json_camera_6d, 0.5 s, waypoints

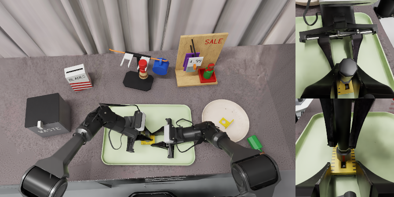R 25 170 845, -89 22 40, -1 -88 47, 37. L -1 152 811, 72 41 56, -15 88 -45, 16. Camera 848, -2 -46 -89
{"right": {"position": [0.025, 0.170, 0.845], "rotation": [-0.454, -0.413, -0.789, -0.008, -0.884, 0.467], "gripper": 0.037}, "left": {"position": [-0.001, 0.152, 0.811], "rotation": [0.674, -0.242, -0.698, -0.153, 0.878, -0.453], "gripper": 0.016}}

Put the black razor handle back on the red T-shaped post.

{"right": {"position": [0.027, 0.168, 0.844], "rotation": [-0.435, -0.512, -0.741, 0.261, -0.859, 0.440], "gripper": 0.027}, "left": {"position": [-0.001, 0.150, 0.812], "rotation": [0.678, -0.312, -0.666, -0.044, 0.887, -0.460], "gripper": 0.002}}
